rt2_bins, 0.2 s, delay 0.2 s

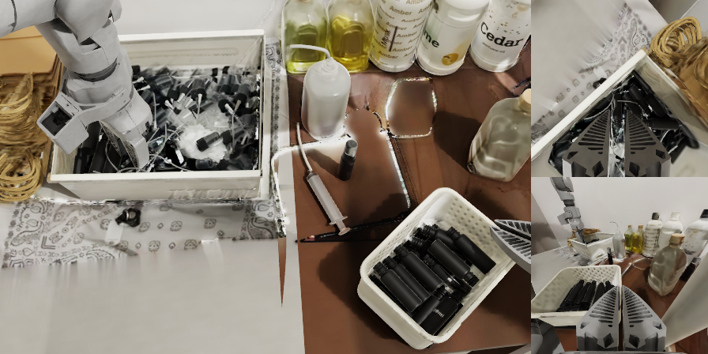R 332 -361 101, 67 53 -52, 59 -80 -6, 5. L 542 158 40, 0 0 -100, 76 65 0, 32. Camera 67 -3 894, 44 -5 -90, -11 -99 0

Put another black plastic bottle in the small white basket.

0 128 128 128 128 128 128 253 128 128 124 130 127 130 226
